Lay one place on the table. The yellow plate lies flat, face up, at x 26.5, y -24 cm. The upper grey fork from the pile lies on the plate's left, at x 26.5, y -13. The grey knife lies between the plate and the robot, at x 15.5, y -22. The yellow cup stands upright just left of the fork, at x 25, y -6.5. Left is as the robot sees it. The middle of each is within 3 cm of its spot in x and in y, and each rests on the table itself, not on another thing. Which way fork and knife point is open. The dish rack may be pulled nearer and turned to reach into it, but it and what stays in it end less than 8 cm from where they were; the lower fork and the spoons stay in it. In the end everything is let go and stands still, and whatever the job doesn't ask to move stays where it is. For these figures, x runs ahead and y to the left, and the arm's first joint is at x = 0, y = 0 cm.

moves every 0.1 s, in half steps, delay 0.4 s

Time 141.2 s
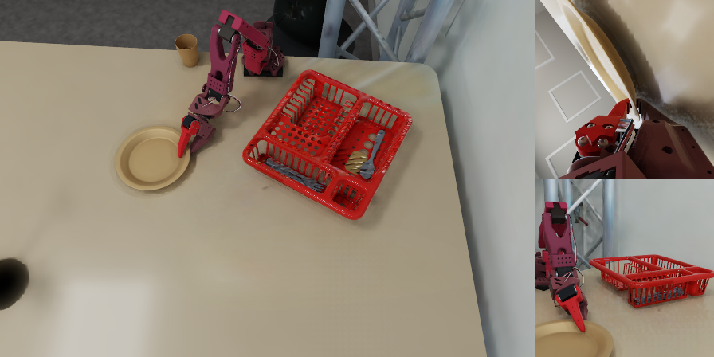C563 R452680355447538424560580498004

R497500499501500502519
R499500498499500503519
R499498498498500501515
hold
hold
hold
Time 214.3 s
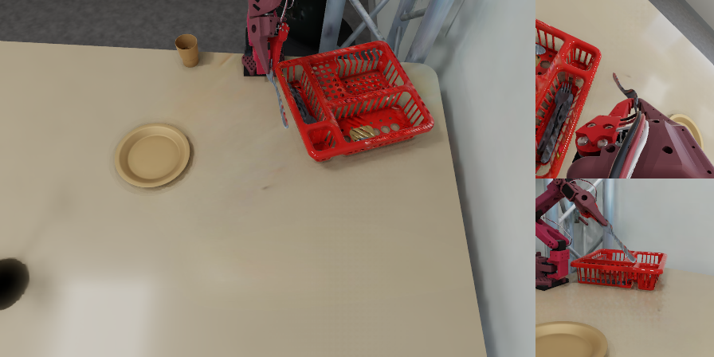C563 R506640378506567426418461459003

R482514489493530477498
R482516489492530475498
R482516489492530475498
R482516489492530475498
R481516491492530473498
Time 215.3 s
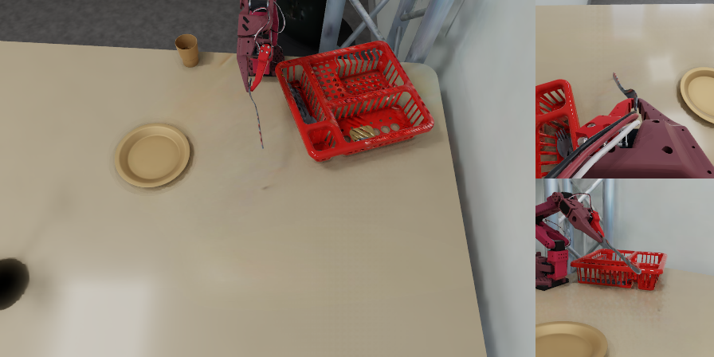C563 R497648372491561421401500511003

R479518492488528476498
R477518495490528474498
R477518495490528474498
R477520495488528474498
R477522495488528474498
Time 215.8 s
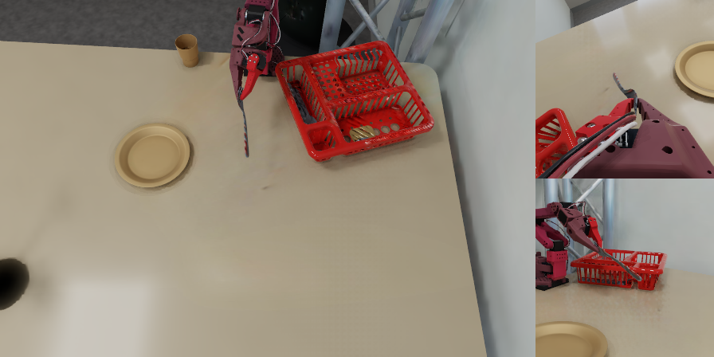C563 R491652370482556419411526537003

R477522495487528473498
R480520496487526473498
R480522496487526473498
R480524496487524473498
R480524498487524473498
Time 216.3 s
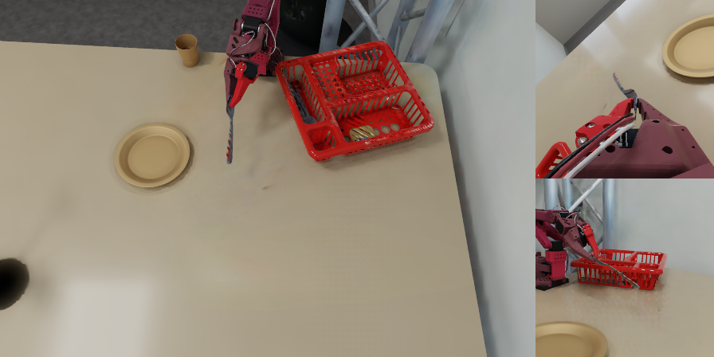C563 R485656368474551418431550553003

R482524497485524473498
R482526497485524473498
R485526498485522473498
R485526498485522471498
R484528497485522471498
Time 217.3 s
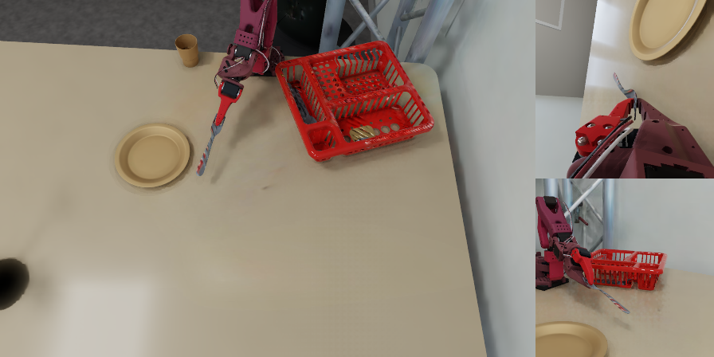C563 R476666365463544418487585552003

R494518495492508488498
R495510497493506492499
R497508499
R499510498
R499512498
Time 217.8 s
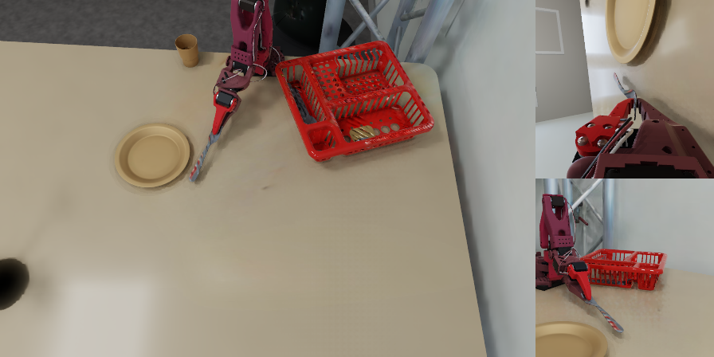C563 R473674365460543419514590542003

R499512496
R499510496
R500506500
hold
hold
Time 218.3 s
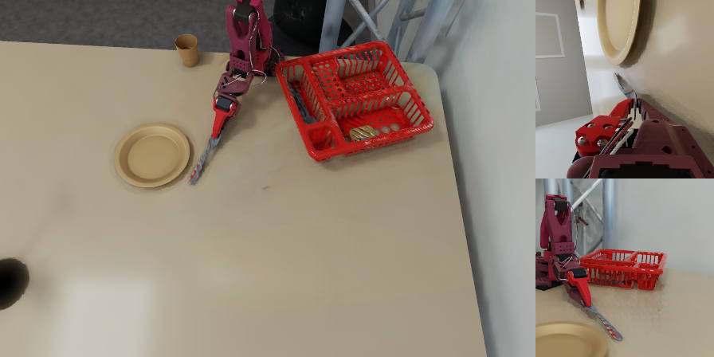C563 R472678365460543419517590539003

hold
R501502502499500498514
R500500500500500500513
R500498500500500500509
hold
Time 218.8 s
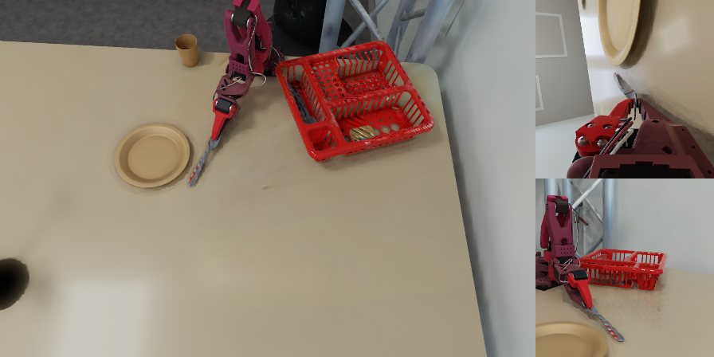C563 R472678364460541418517591538003

hold
hold
hold
R502508499513500494517
R503516501526500488517
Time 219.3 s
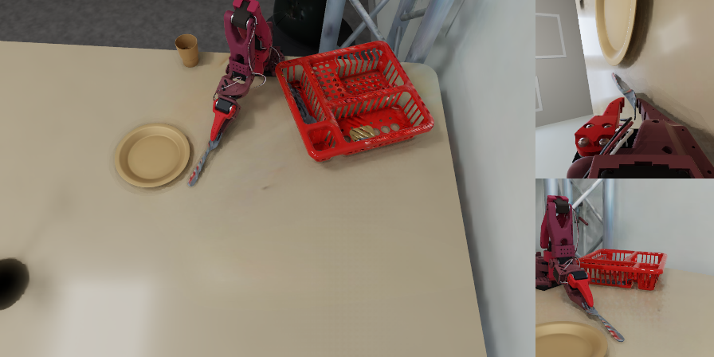C563 R472679364460542419517591538013

R504510505527500487515
R507502508527500487507
R508502512529500487507
R508502512527500487505
R511498513527500487506
R511496515527498487500
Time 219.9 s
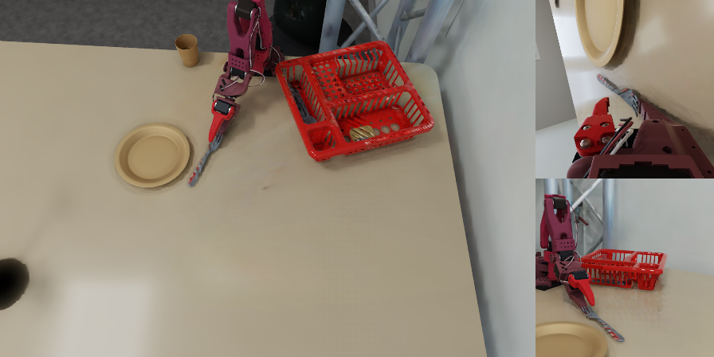C563 R472681366464559428525581553032

R512488517526498488505
R514482519524498490500
R512468513519494494500
R508458506516492497500
R507448502514488498500
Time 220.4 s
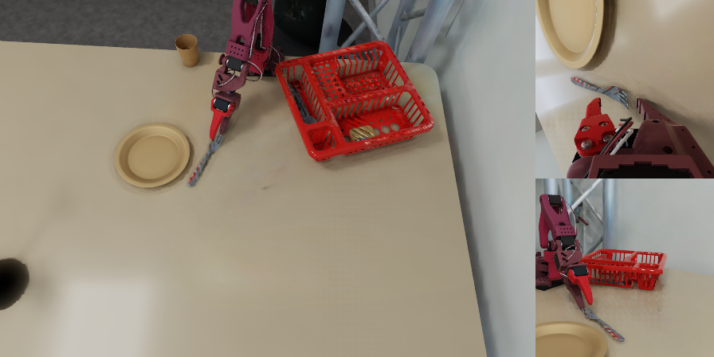C563 R475682371473581447535559573040

R509444503515486500500
R506464498504490501500
R505488496
R506498498
R504498499
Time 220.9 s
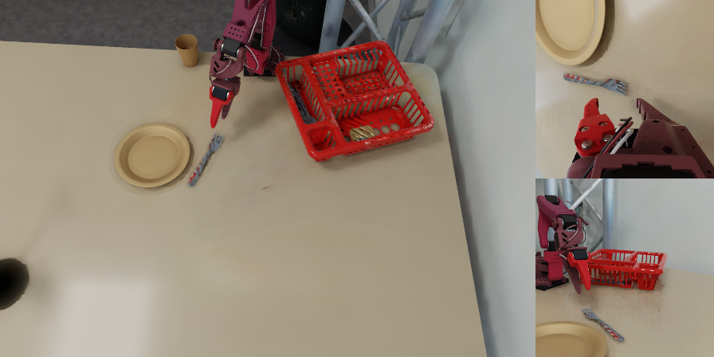C563 R477673374480591463537542583043

R504500499
R506500498
R504500499
hold
hold
hold
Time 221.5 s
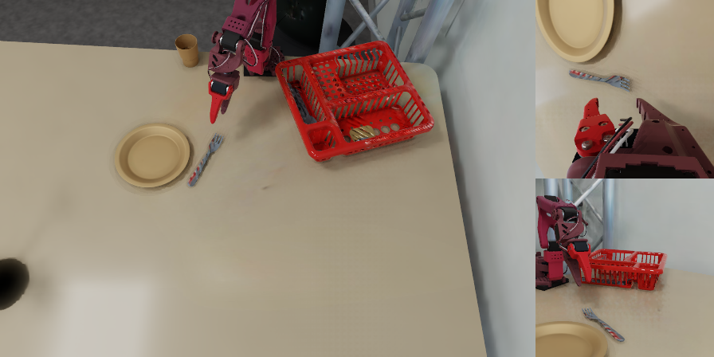C563 R477670374480591463536542584043

R510496497504484505500
R518494496507468508500
R519492494507464510506
R519490494507464510506
R522490495507464510505
R520492496507464510500
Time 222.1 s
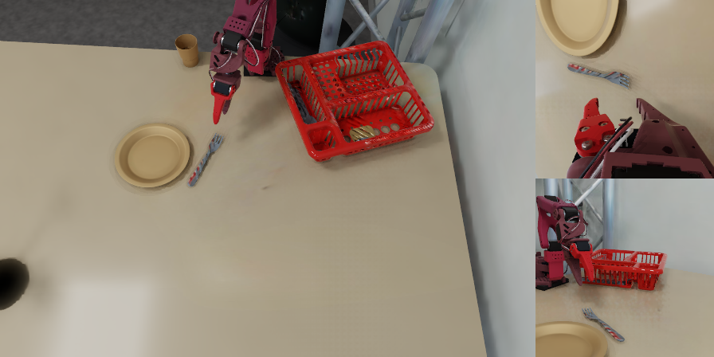C563 R478669374482591463526541588043

R520492496506464511500
R520492496506464511500
R520490498506464511500
R520490498506462511500
R520492498506464511500
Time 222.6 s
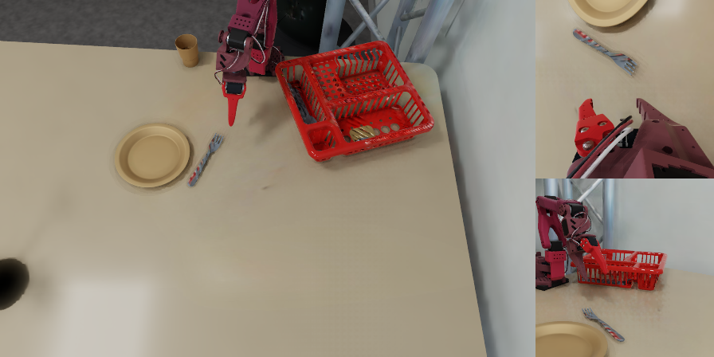C563 R484667373486592464491535593049

R518492498505464509500
R518492498505464509506
R518492498505464509506
R521492500505462509505
R521494500505464509500
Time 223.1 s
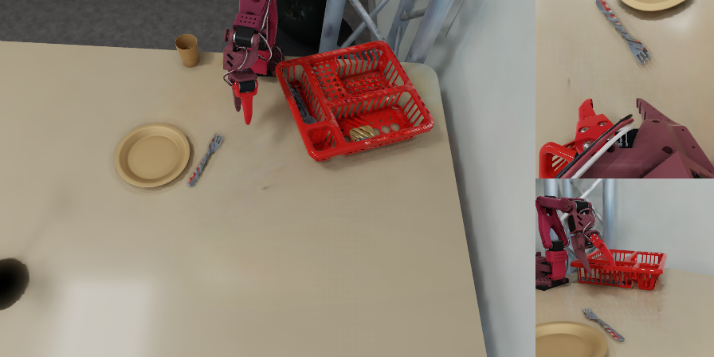C563 R489666372490593465456527586049

R519494500505464509500
R519494500505462509500
R519496500505462509500
R521496500505462509500
R519498500505464509507
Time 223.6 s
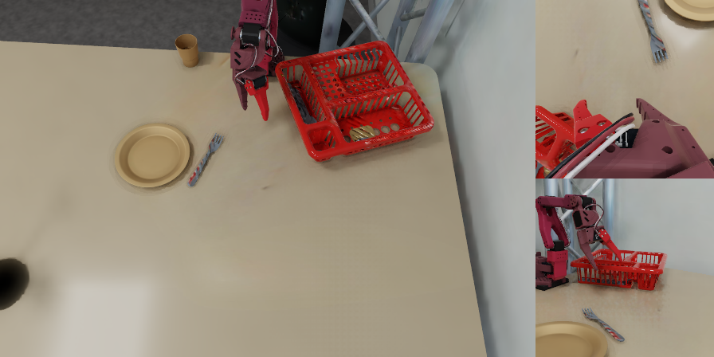C563 R494663372494594466427519566055

R519498500505464509507
R520498502505462509507
R520498502505462509500
R519500500505464509500
R519500500505462509500
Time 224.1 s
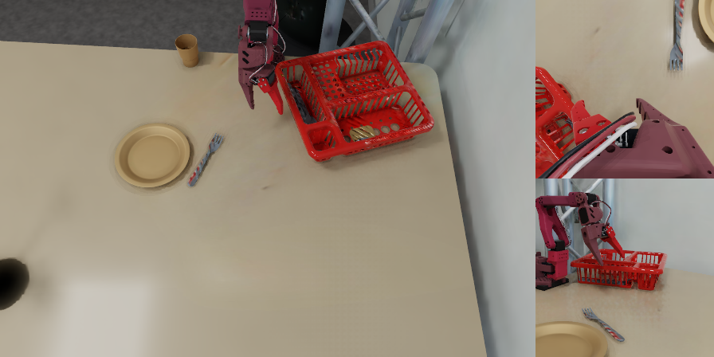C563 R499662372497594467408510537059

R520500502505462509505
R520500502505464509505
R520502502504464507507
R518502503502462508500
R518502503502462508506
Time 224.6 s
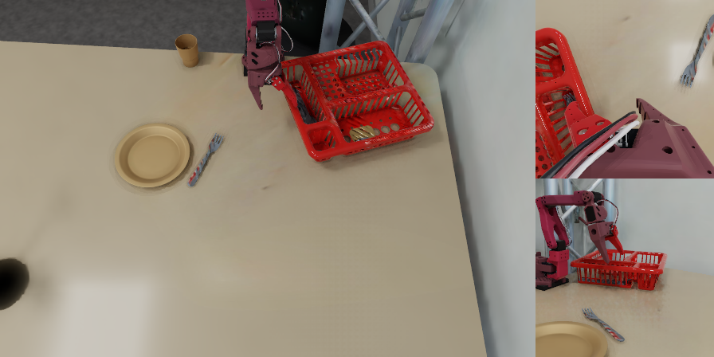C563 R504661372500595470400501502064

R520502502504464507500
R520502504505462509505
R518502505504462507500
R518504505504462507506
R520504504504462507505
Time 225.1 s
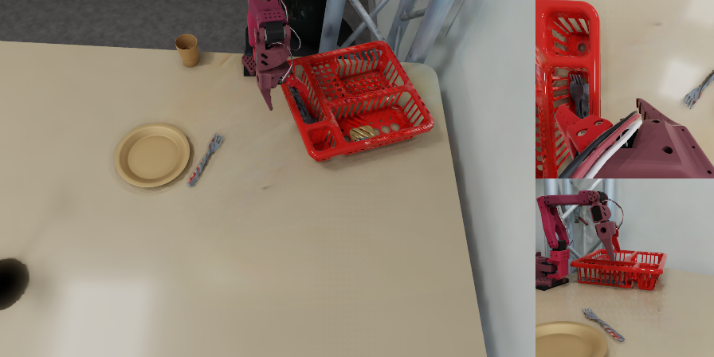C563 R509661373503596473406493467073

R520504502502462508506
R520504504502462508500
R518504505504464507506
R518502505502464508500
R519504507502462508506
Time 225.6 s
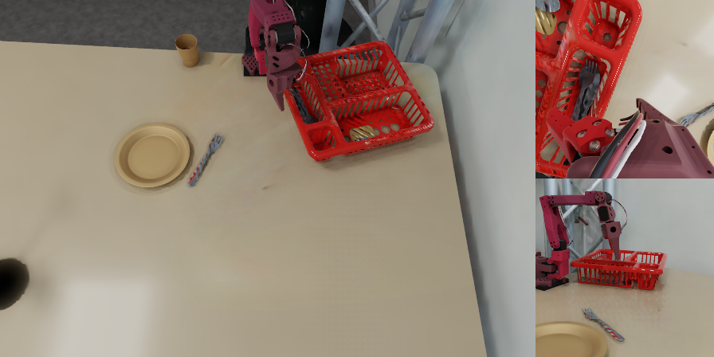C563 R514662374505597476424488436081

R519504507502462508500
R519504507504462507506
R516504505504462507500
R517506507502462508506
R519506507502462506505
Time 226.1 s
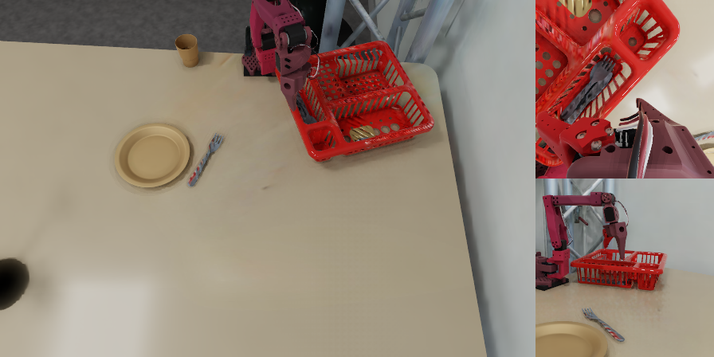C563 R519662375506598480452485413089

R516512505504464507508
R514518506504462507506
R509526501504474505512
R504528499503486503509
R499528498503490503506
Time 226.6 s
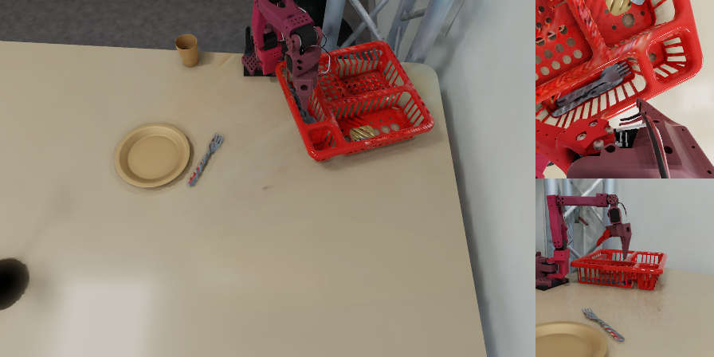C563 R524664377507599484487485402097

R501522497503492503500
R499520498503494503500
R501518497503494501500
R500518500503496501500
R500518500503496501500
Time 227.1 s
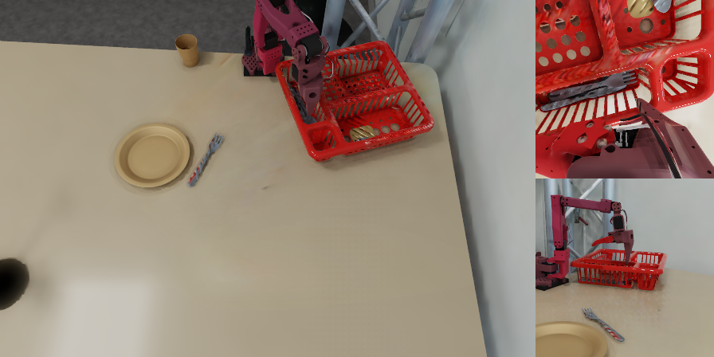C563 R526668377506599487505487401110

R499514498
R499508498
R500504500
hold
hold
